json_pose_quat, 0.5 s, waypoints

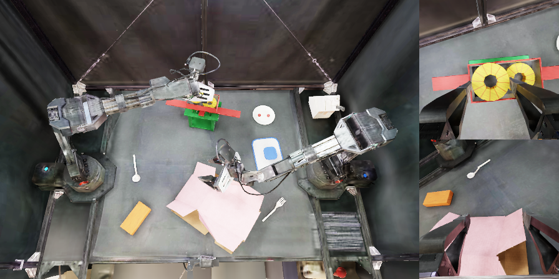R -17 3 146, 28 82 -50, 86 -45 -25, 73. L 260 37 200, 49 -12 -87, -24 -97 -1, 54. Camera -308 4 1033, 42 -2 -91, -2 -100 1
{"right": {"position": [-0.017, 0.003, 0.146], "rotation": [0.349, -0.770, -0.393, -0.361], "gripper": 0.073}, "left": {"position": [0.260, 0.037, 0.200], "rotation": [0.028, 0.959, -0.120, 0.257], "gripper": 0.054}}

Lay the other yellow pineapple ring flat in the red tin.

{"right": {"position": [-0.017, 0.003, 0.147]}, "left": {"position": [0.259, 0.040, 0.193], "rotation": [0.024, 0.960, -0.118, 0.254], "gripper": 0.014}}
